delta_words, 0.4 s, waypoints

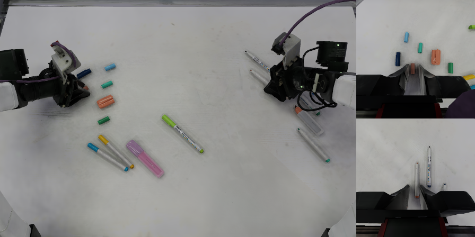R 252 772 445, -56 64 53, 71 5 70, 26. L -268 782 440, 70 51 49, 58 -1 -81, 32. Camera 802, -1 91 41, 100 1 0

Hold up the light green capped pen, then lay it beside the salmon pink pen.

R left 41 up 60 near 18 tipaway 4 ccw 1 tipleft 1 close 1 L right 7 up 60 near 7 cw 2 open 1
